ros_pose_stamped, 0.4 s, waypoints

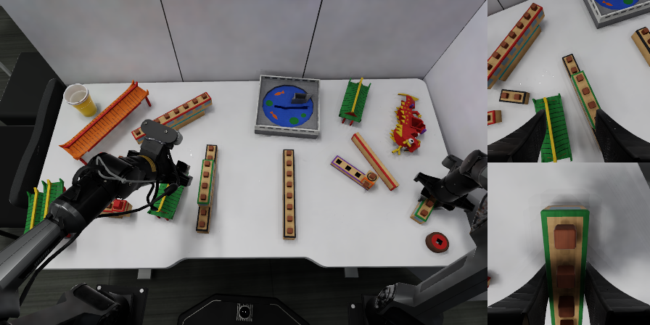R 276 -491 20, 0 1 -100, -61 -79 0, 31. L 298 167 203, 48 -22 -85, -42 -91 -1, 51. Camera 2 -5 852, 42 2 -91, 1 -100 -2
right_pose: {position: {x: 0.2764, y: -0.4905, z: 0.0200}, orientation: {x: -0.946, y: 0.325, z: 0.002, w: 0.002}}
right_gripper: {position: 0.0311}
left_pose: {position: {x: 0.2977, y: 0.1665, z: 0.2033}, orientation: {x: 0.940, y: -0.209, z: 0.265, w: 0.056}}
left_gripper: {position: 0.0506}

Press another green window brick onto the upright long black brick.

right_pose: {position: {x: 0.2890, y: -0.4547, z: 0.0774}, orientation: {x: -0.944, y: 0.330, z: -0.003, w: 0.000}}
right_gripper: {position: 0.0000}
left_pose: {position: {x: 0.2977, y: 0.1667, z: 0.2033}, orientation: {x: 0.939, y: -0.209, z: 0.267, w: 0.057}}
left_gripper: {position: 0.0517}
